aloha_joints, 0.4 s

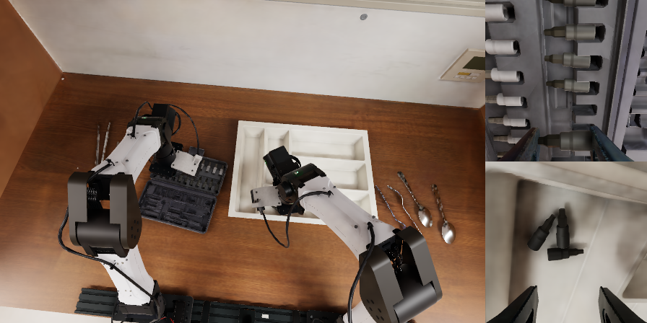R joints 32 105 71 -47 9 -73, 320 -78 67, 20 -6 -98, 95 26 18, 42. L joints 2 114 83 -56 -1 101, 380 270 57, 3 1 -100, -99 15 -3, 33. Camera 58 35 845, 43 3 -90, 10 -99 2
[0.032, 1.986, 1.457, -0.984, -0.023, 1.771, 0.36, 0.567, 1.828, 1.233, -0.823, 0.165, -1.282, 0.45]

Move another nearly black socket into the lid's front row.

[0.038, 2.000, 1.454, -0.975, -0.016, 1.777, 0.30, 0.567, 1.856, 1.230, -0.803, 0.165, -1.290, 0.45]
